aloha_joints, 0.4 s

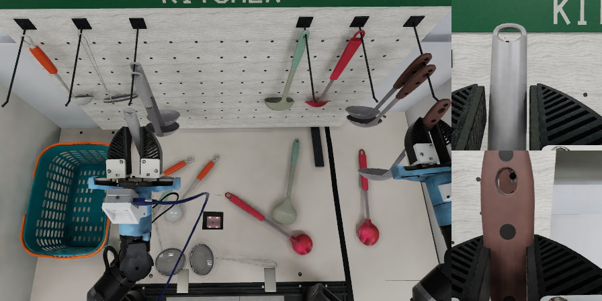R joints -42 71 -98 54 53 -44, 361 -385 519, 99 -2 -11, -2 -100 1, 18. L joints -44 66 -66 -60 -43 69, 357 161 517, 93 -3 38, -3 -100 0, 24. Camera 148 4 1021, 32 -2 -95, -2 -100 1
[-0.762, 1.159, -1.144, -1.046, -0.748, 1.206, 0.25, -0.725, 1.246, -1.714, 0.936, 0.924, -0.760, 0.19]

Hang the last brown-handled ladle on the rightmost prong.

[-0.730, 1.167, -1.142, -1.023, -0.733, 1.171, 0.00, -0.721, 1.272, -1.733, 0.941, 0.923, -0.765, 0.00]
